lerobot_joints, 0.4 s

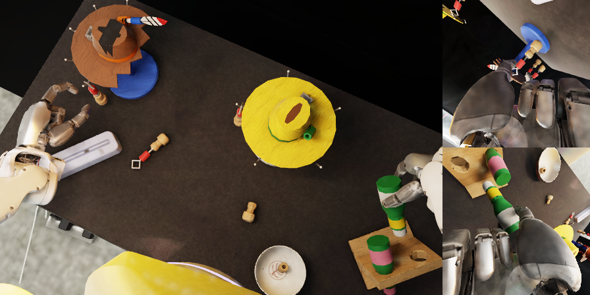R joints 120 -35 -51 81 -48 37 -22, 469 -242 168, -50 -4 -87, -83 30 47, 45, tips -47 -67 197, -45 -124 201, -22 -78 100, -2 -81 93, 16 -87 81. L joints 142 -113 -91 101 -57 -49 6, 370 458 115, 80 -36 -47, 41 91 0, 38, tips -46 72 192, -44 122 197, -20 79 100, 0 81 94, 18 85 83. Camera 246 37 955, 20 10 -98, 45 -90 0
{"right_j1.pos": 120.4, "right_j2.pos": -34.6, "right_j3.pos": -51.3, "right_j4.pos": 81.0, "right_j5.pos": -47.9, "right_j6.pos": 36.9, "right_j7.pos": -22.4, "right_grip.pos": 48, "right_thumb_x.pos": -46.9, "right_thumb_y.pos": -66.7, "right_thumb_z.pos": 197.2, "right_index_x.pos": -45.1, "right_index_y.pos": -124.1, "right_index_z.pos": 200.9, "right_middle_x.pos": -21.8, "right_middle_y.pos": -78.0, "right_middle_z.pos": 99.6, "right_ring_x.pos": -1.6, "right_ring_y.pos": -80.8, "right_ring_z.pos": 92.9, "right_little_x.pos": 16.2, "right_little_y.pos": -87.5, "right_little_z.pos": 81.2, "left_j1.pos": 141.8, "left_j2.pos": -113.4, "left_j3.pos": -90.7, "left_j4.pos": 101.2, "left_j5.pos": -57.1, "left_j6.pos": -49.3, "left_j7.pos": 5.9, "left_grip.pos": 39, "left_thumb_x.pos": -46.0, "left_thumb_y.pos": 72.1, "left_thumb_z.pos": 191.9, "left_index_x.pos": -43.8, "left_index_y.pos": 122.4, "left_index_z.pos": 197.5, "left_middle_x.pos": -19.6, "left_middle_y.pos": 78.7, "left_middle_z.pos": 100.3, "left_ring_x.pos": -0.1, "left_ring_y.pos": 80.6, "left_ring_z.pos": 93.7, "left_little_x.pos": 18.3, "left_little_y.pos": 85.1, "left_little_z.pos": 82.7}

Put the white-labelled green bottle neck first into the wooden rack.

{"right_j1.pos": 116.4, "right_j2.pos": -33.5, "right_j3.pos": -57.8, "right_j4.pos": 74.4, "right_j5.pos": -47.5, "right_j6.pos": 34.5, "right_j7.pos": -22.4, "right_grip.pos": 0, "right_thumb_x.pos": -46.9, "right_thumb_y.pos": -66.6, "right_thumb_z.pos": 197.2, "right_index_x.pos": -45.1, "right_index_y.pos": -124.1, "right_index_z.pos": 200.9, "right_middle_x.pos": -21.8, "right_middle_y.pos": -78.1, "right_middle_z.pos": 99.5, "right_ring_x.pos": -1.6, "right_ring_y.pos": -80.8, "right_ring_z.pos": 93.0, "right_little_x.pos": 16.2, "right_little_y.pos": -87.5, "right_little_z.pos": 81.2, "left_j1.pos": 141.8, "left_j2.pos": -113.4, "left_j3.pos": -90.7, "left_j4.pos": 101.2, "left_j5.pos": -57.1, "left_j6.pos": -49.3, "left_j7.pos": 5.9, "left_grip.pos": 41, "left_thumb_x.pos": -45.9, "left_thumb_y.pos": 72.5, "left_thumb_z.pos": 191.8, "left_index_x.pos": -43.5, "left_index_y.pos": 121.8, "left_index_z.pos": 197.3, "left_middle_x.pos": -19.6, "left_middle_y.pos": 78.7, "left_middle_z.pos": 100.3, "left_ring_x.pos": -0.1, "left_ring_y.pos": 80.6, "left_ring_z.pos": 93.7, "left_little_x.pos": 18.3, "left_little_y.pos": 85.1, "left_little_z.pos": 82.7}
